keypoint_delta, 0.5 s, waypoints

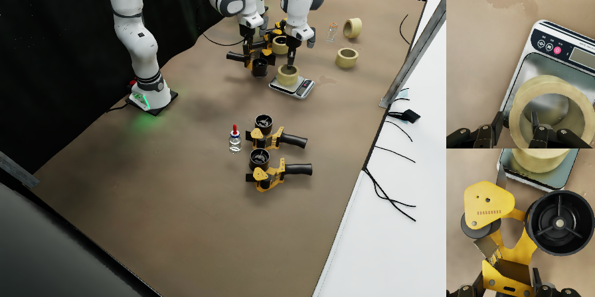R 84 746 1162, 6 100 -3, -24 -1 -97, 59. L 287 778 1103, -1 100 1, -21 0 -98, 40. Camera 867, -5 80 60, 100 6 0

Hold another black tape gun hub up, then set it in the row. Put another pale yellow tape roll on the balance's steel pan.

R529530593467499472533500552 L499468501502499504500499495
